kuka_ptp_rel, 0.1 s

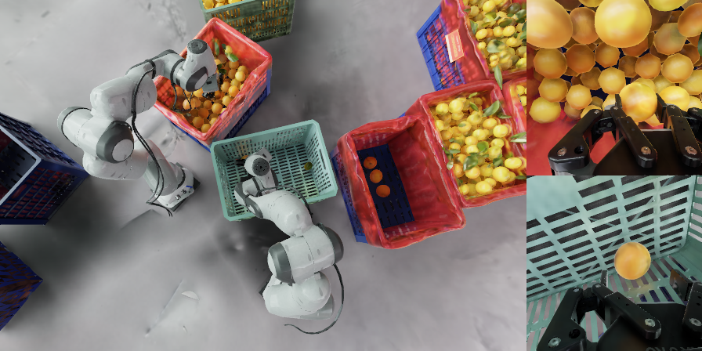R joints 37 24 23 -128 -9 169 25, 302 168 80, 7 35 -94, -65 73 22, 81. L joints -14 -15 26 -143 8 130 88, 434 478 211, 2 -1 -100, 99 15 1, 44. Camera 127 -99 1350, 13 12 -98, 66 -75 0

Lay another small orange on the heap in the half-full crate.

R: PTP_REL {A1 0.18, A2 0.25, A3 -0.18, A4 0.10, A5 -0.13, A6 0.21, A7 0.12}
R: GRIP(82.0)
L: PTP_REL {A1 -0.02, A2 0.18, A3 0.05, A4 -0.10, A5 -0.08, A6 0.25, A7 0.07}
L: GRIP(4.3)
